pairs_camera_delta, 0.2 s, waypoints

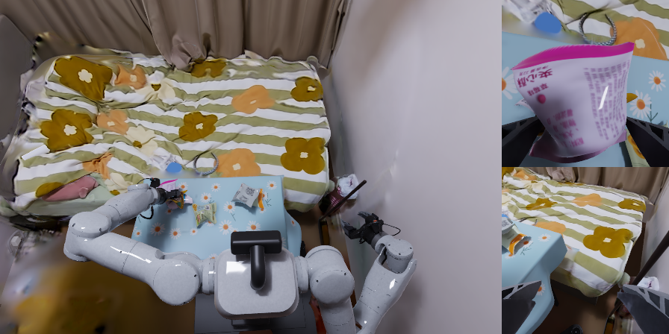R 412 210 1191, -34 -39 86, 92 -33 21, 79. L -379 135 1365, 20 6 98, 97 -16 -18, 78. Camera 1383, 2 -47 -88

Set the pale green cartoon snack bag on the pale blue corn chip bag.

L: position x=-4 y=-2 z=+1 rotation rx=+0.0 ry=+0.7 rz=-0.4 grip=+1
